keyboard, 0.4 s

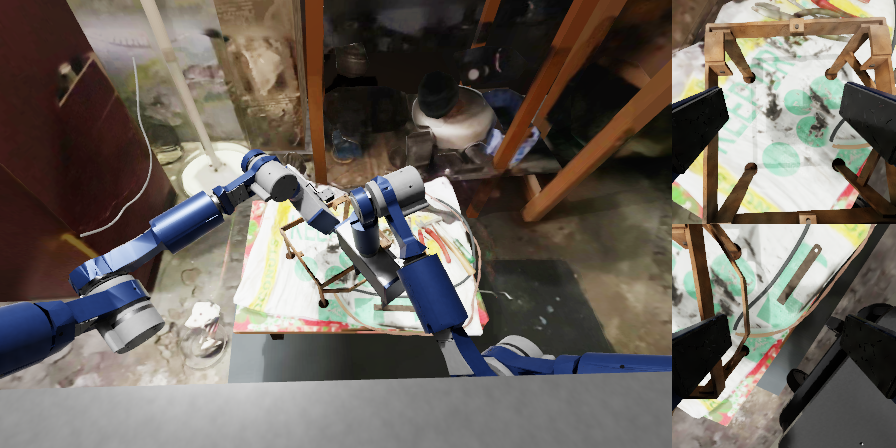R 79 644 325, 14 99 9, 55 -1 -83, 86. L -15 641 510, 42 86 28, 56 0 -83, 86. Base. Camera 831, 0 79 61, 100 1 0

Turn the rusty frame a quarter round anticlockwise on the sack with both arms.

B 19 6 0.1
